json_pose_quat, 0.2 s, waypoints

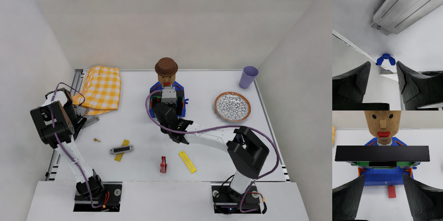R 370 0 187, 97 3 -23, 3 -100 -1, 75. L 272 500 28, -24 10 -96, -29 -96 -3, 54. Camera -139 -17 935, 53 2 -85, 1 -100 -2
{"right": {"position": [0.370, 0.000, 0.187], "rotation": [0.014, -0.785, -0.009, -0.619], "gripper": 0.075}, "left": {"position": [0.272, 0.500, 0.028], "rotation": [0.033, -0.981, 0.145, 0.128], "gripper": 0.054}}

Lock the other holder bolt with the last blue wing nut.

{"right": {"gripper": 0.076}, "left": {"position": [0.263, 0.497, 0.021], "rotation": [0.024, -0.977, 0.155, 0.143]}}
